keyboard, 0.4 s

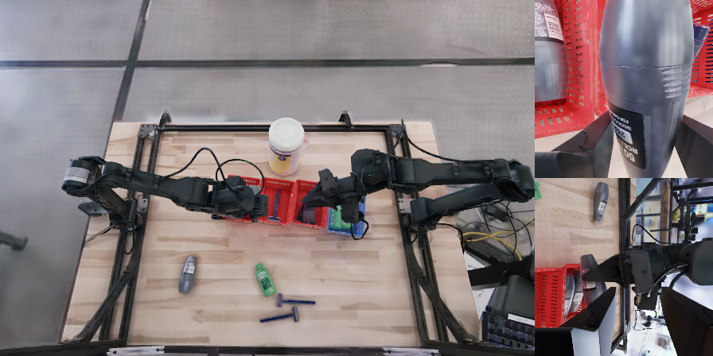R 95 779 285, -89 42 -18, -43 -90 0, 29. L -49 925 310, 55 82 16, 83 -54 -13, 35. Camera 1050, -1 91 41, 100 1 0

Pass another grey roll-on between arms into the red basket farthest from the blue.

R> x1 L> a43 f12 w34 i2 j17 x11
